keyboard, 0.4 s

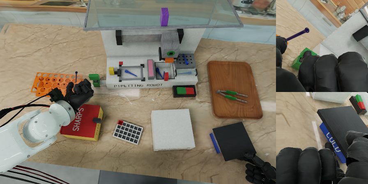R 394 720 59, -65 6 76, -2 -100 7, 34, tips -32 -112 188, -13 -159 202, -24 -119 108, -11 -113 98, 0 -120 88. L -228 648 334, -42 20 89, 89 26 36, 37, tips -48 130 201, -38 169 196, -32 128 106, -16 126 95, -5 130 83. Camera 777, 1 91 41, 100 -1 0

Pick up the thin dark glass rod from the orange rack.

R> d3 s11 z3 L> x1
